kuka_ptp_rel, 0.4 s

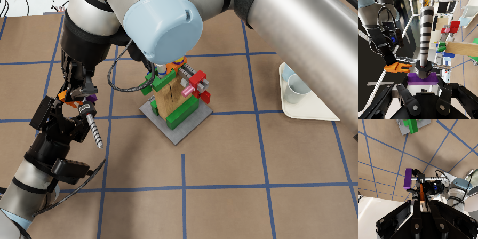R joints 120 -69 68 267 -55 97, 434 203 369, -24 51 -82, -91 -42 1, 14. L joints -64 -127 -144 -246 38 61, 476 217 292, 85 -47 25, 12 -28 -95, 81. Camera 170 -22 809, 41 3 -91, -2 -100 -4

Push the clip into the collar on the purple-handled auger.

R: PTP_REL {A1 -0.05, A2 -0.04, A3 0.12, A4 -0.01, A5 0.02, A6 -0.05}
R: GRIP(0.4)
L: GRIP(40.5)
